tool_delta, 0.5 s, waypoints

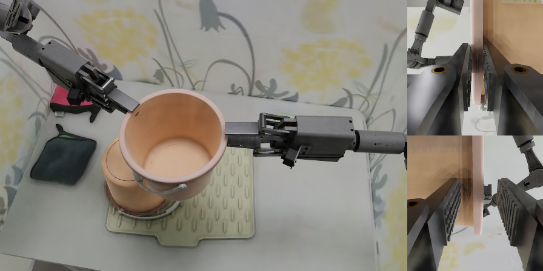R 52 547 317, -100 0 5, 1 -100 0, 31. L -137 547 377, 83 1 -55, -1 100 1, 9. Camera 941, 0 87 50, 100 0 0

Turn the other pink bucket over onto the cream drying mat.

R500500506500500500469 L500500500500500500491
